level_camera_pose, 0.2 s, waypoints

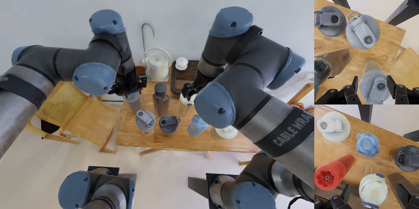R 153 485 284, 0 100 0, -95 0 -31, 87. L -122 492 307, 0 100 0, -96 0 -29, 58. Camera 752, -3 89 45, 100 3 0
R538621321500600500405500469087 L470623327500600500404500471058

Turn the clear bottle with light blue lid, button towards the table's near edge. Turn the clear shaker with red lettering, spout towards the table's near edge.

R545633306500600500429500430088 L479627310500600500425500434058
